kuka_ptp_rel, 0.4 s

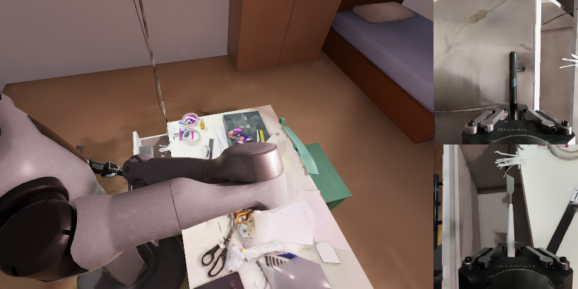R joints -157 -62 79 132 115 -13 52, 260 -10 461, 25 29 -92, 76 -65 0, 12. L joints 131 -63 -33 -116 -96 16 0, 192 189 356, 63 -43 -65, 54 -36 76, 12. Camera 116 -453 1260, 44 40 -81, 67 -74 0

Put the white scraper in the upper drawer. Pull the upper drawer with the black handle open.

R: PTP_REL {A1 -3.13, A2 -10.92, A3 -0.28, A4 -7.36, A5 4.01, A6 5.34, A7 1.00}
R: GRIP(0.0)
L: PTP_REL {A1 -0.24, A2 -0.17, A3 0.18, A4 0.03, A5 0.02, A6 -0.10, A7 -0.32}
L: GRIP(0.0)
